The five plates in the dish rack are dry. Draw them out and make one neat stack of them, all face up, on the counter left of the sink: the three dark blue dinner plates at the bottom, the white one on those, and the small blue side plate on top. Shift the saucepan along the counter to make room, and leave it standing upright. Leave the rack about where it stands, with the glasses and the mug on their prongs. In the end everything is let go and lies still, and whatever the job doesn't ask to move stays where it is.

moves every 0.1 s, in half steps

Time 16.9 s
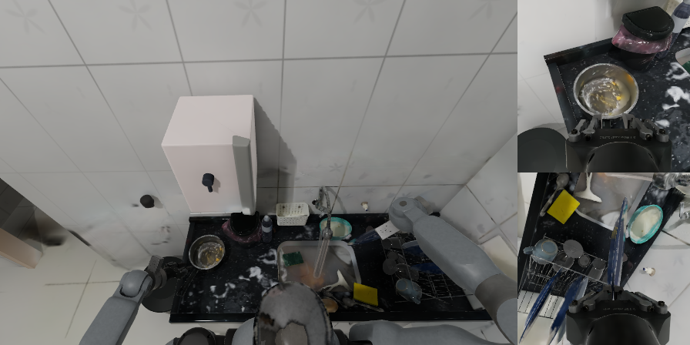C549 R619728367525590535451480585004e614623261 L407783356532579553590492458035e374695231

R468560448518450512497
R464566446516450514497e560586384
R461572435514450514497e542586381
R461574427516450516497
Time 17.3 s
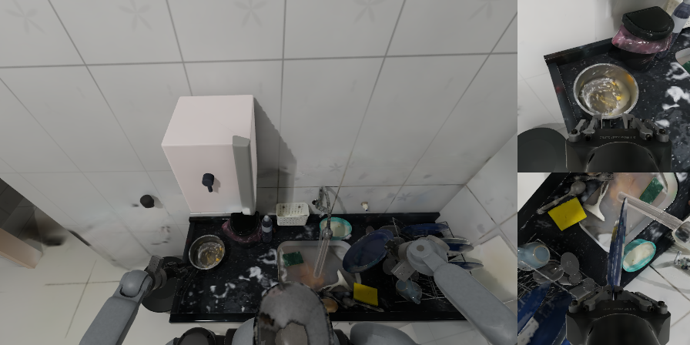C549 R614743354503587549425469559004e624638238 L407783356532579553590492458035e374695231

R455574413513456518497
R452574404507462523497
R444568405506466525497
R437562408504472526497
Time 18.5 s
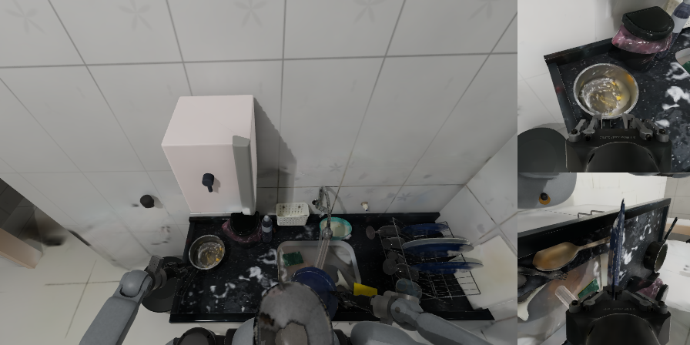C549 R559785328430560539435424503004e645672249 L407783356532579553590492458035e374695231

R374534552506492527497
R374534554504494526497
R381530555504494526497
R386528552503494524497
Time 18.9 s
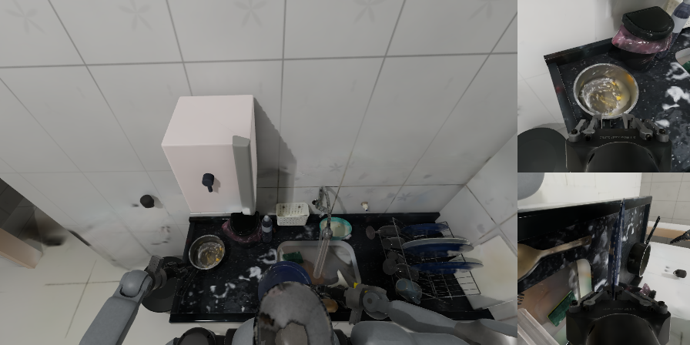C549 R535795338420548537448414500004e650699268 L407783356532579553590492458035e374695231

R396528553501498520497
R400526550501498518497
R402524550503498518497e463612554
R402522552503498518497e456610545
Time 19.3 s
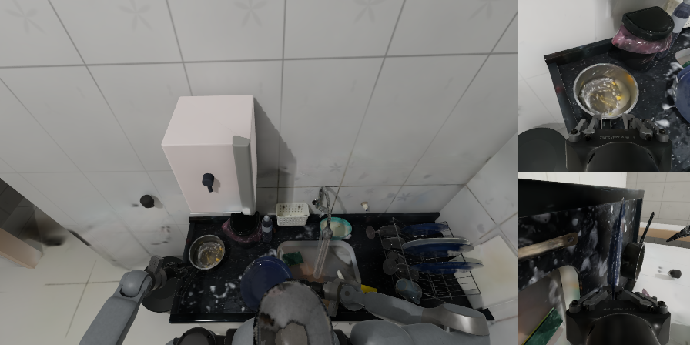C549 R516804347415540535457410500004e644721283 L407783356532579553590492458035e374695231

R409518553503500518497
R411516553503500518497
R435506541502500516497
R458496530502500512497
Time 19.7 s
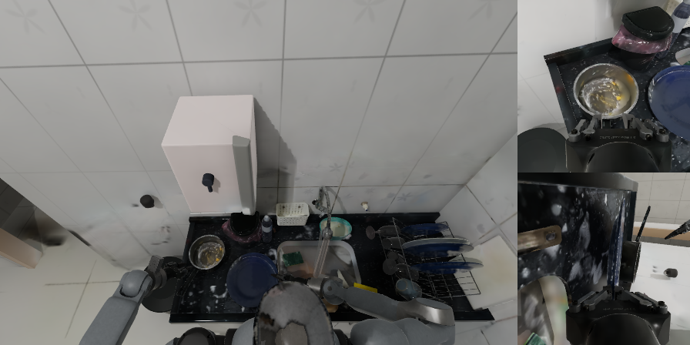C549 R501810354412533535465406501004e635737290 L407783356532579553590492458035e374695231

R483488521503500508497
R490480514503500506497
R495476511503500506497
R493476511503500506497
R493474511503500506497
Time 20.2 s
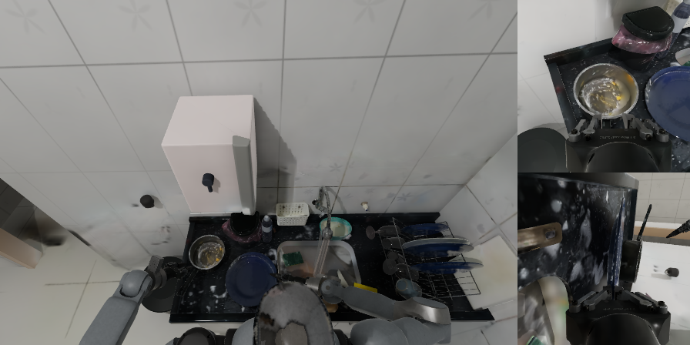C549 R500811355412533535465406501004e634738291 L407783356532579553590492458035e374695231

R493474511503500506497
R495480507
R497488505
R499492504
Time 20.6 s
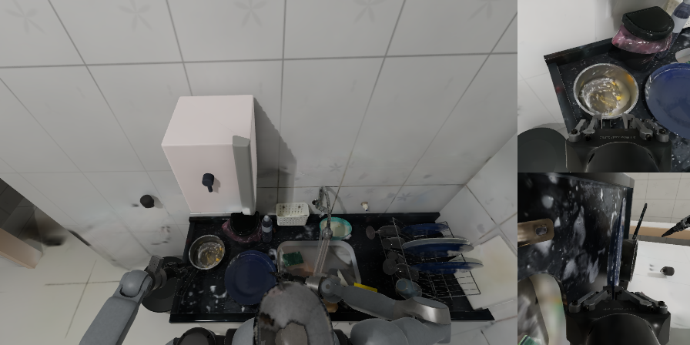C549 R499809356412531535467406500004e634738291 L407783356532579553590492458035e374695231

R500496502
hold
hold
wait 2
R502514498502500502497
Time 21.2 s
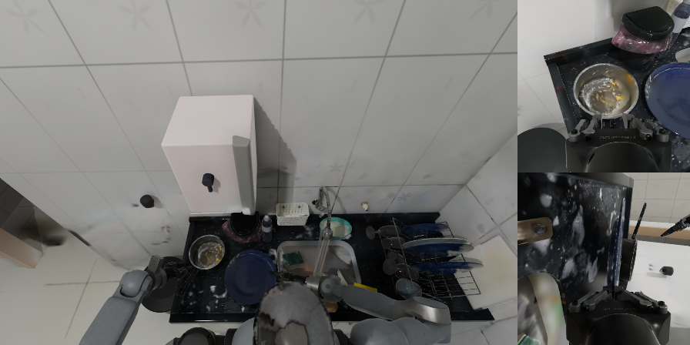C549 R499808356411530536468405499004e634738292 L407783356532579553590492458035e374695231

R501528494
R503540492498500500508
R501538492
R500526498497500496514
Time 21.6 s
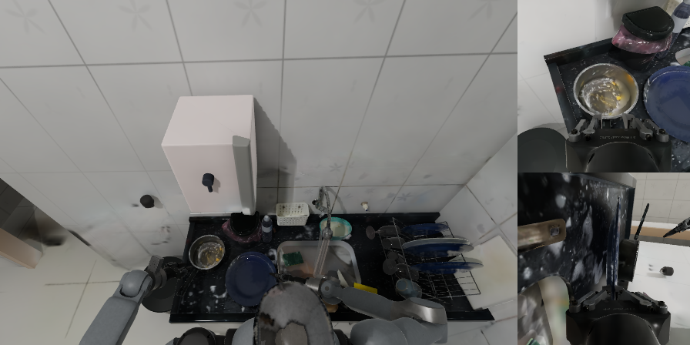C549 R499813356411529536469405499007e632740292 L407783356532579553590492458035e374695231

R501520496497500492509
R501518496494500485517
R501516496493500481512
R503512495490498471508
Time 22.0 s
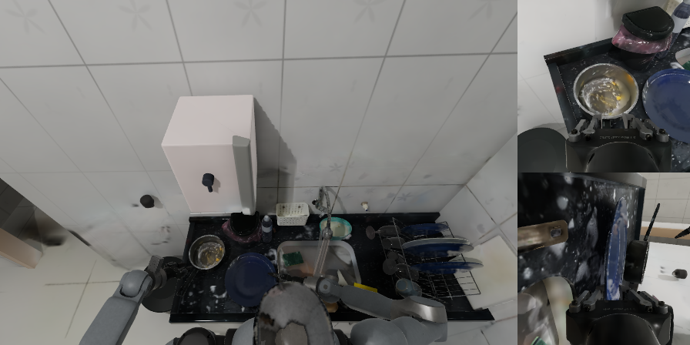C549 R499816355415540534458409503025e632739293 L407783356532579553590492458035e374695231

R507514495485500462500
R507504495487498463500
R509502495487498467500
R519502491493500481500e502496500
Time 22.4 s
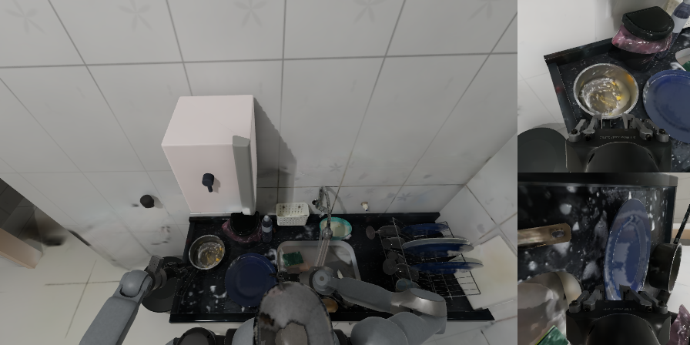C549 R501817355427562529438422511026e633736297 L407783356532579553590492458035e374695231

R528500486499500494500e513492480
R544514480497500494500
R544514482
R530512486
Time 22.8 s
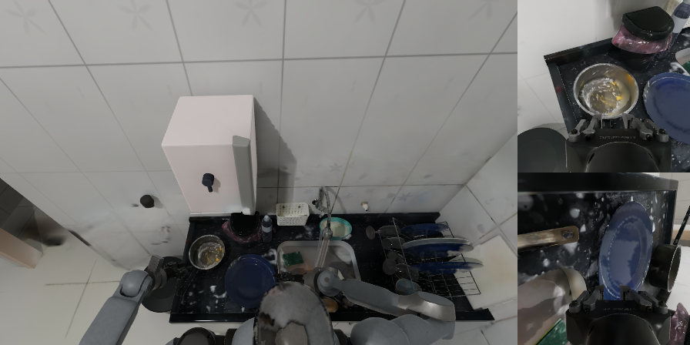C549 R507816353428563529437423510027e636733294 L407783356532579553590492458035e374695231

R526516486
R517518490
R513518492
R511518492
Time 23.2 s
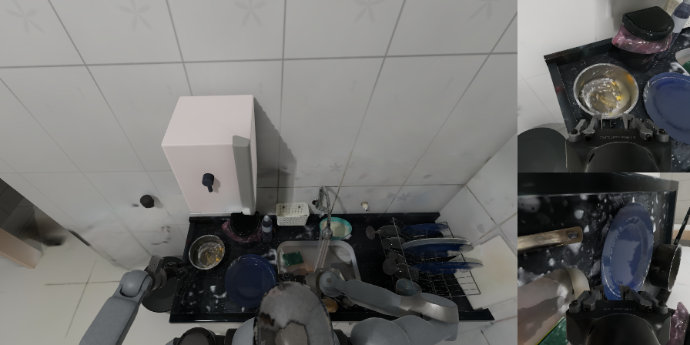C549 R508815352428563529437423510027e637732293 L407783356532579553590492458035e374695231

R511518492
R511518492
R511518492
R509514495
R506508497
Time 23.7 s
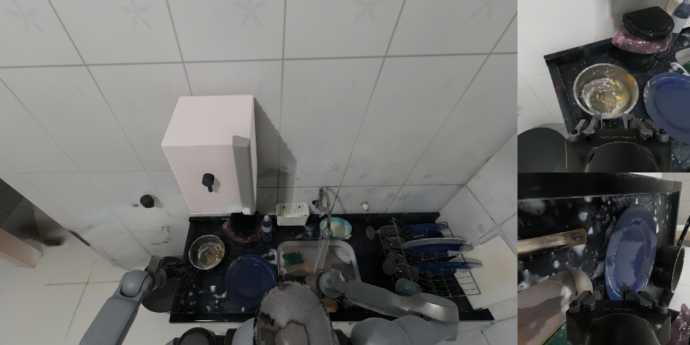C549 R509817351429564529436424511027e637732293 L407783356532579553590492458035e374695231

R504506499
R502504500
hold
hold
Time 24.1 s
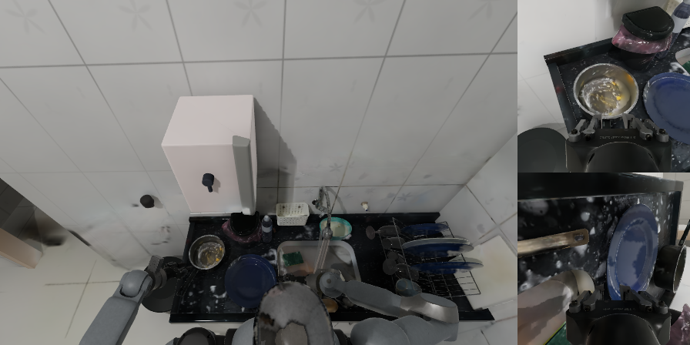C549 R509818351429564529436424511027e637732292 L407783356532579553590492458035e374695231

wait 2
R516488498498504500500
R530476496496506499500
R564448495493512495500
R588424494493518495500
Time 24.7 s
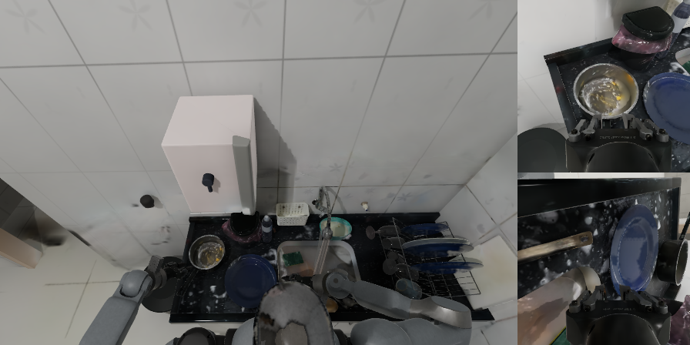C549 R519812349433568530435427520027e642724287 L407783356532579553590492458035e374695231

R607414497495520493500
R610416495493520491500
R613416500493522491500
R617418500493524491500
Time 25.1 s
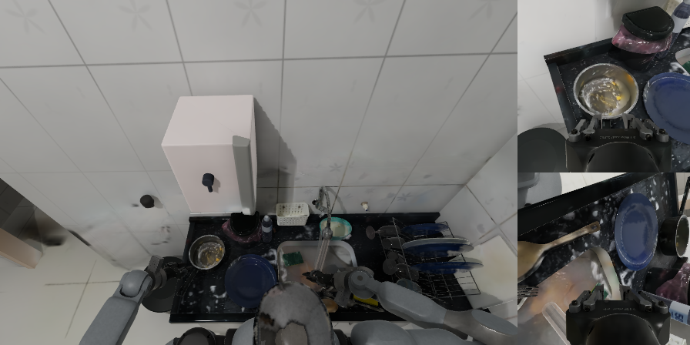C549 R543796348442574535435433536027e650701271 L407783356532579553590492458035e374695231

R619422501494524489500
R621424501494524487500
R619424501492526485500
R621424501494528485500e473390423
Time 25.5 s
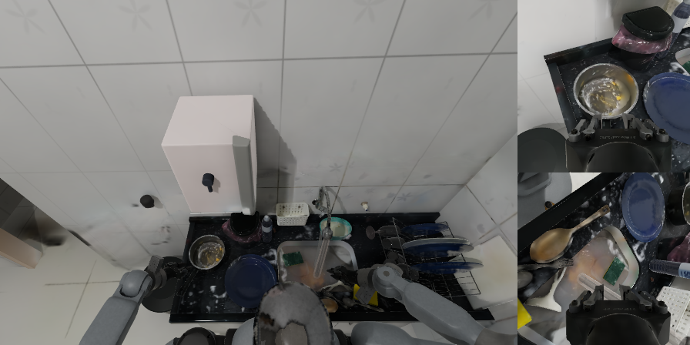C549 R568782347457581539438442553027e648680253 L407783356532579553590492458035e374695231

R619422501496526484500e464390428
R622428493492526483500
R620426495491528481500
R625422500493530481500
